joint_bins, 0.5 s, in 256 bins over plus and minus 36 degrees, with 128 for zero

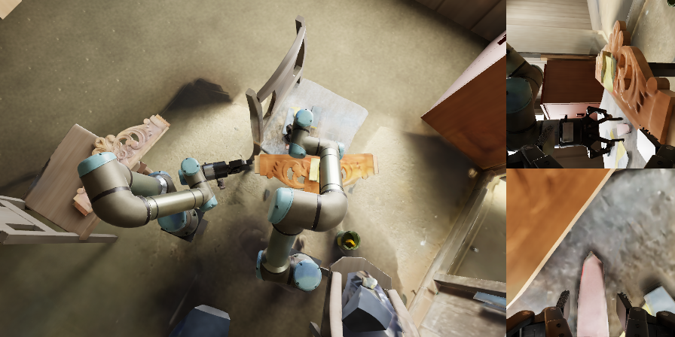R joints 101 -60 100 -130 -90 43, 573 -56 19, -1 0 -100, 52 86 0, 53. L joints 50 -99 153 -47 104 93, 353 91 138, 57 -81 -14, -8 11 -99, 87. Camera 43 -49 1529, 21 9 -97, 38 -92 0

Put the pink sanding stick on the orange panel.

128 129 129 126 128 128 152 128 128 128 128 128 128 255
